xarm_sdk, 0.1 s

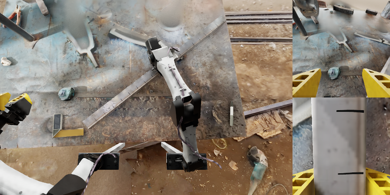R 509 -104 43, 26 -25 -93, -76 -65 -4, 47. L 265 426 326, 88 -11 -46, -6 -99 13, 64. Camera 158 1 804, 22 -2 -98, 1 -100 2
right.set_servo_cartesian([509.0, -103.8, 42.5, -177.3, -21.0, -50.5])
right.set_gripper_position(428)
left.set_servo_cartesian([264.8, 426.4, 326.3, 163.6, -61.6, 11.2])
left.set_gripper_position(581)

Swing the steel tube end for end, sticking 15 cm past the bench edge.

right.set_servo_cartesian([481.4, -159.7, 51.1, -181.3, -28.5, -65.8])
right.set_gripper_position(25)
left.set_servo_cartesian([264.9, 426.3, 326.5, 163.6, -61.7, 11.1])
left.set_gripper_position(592)
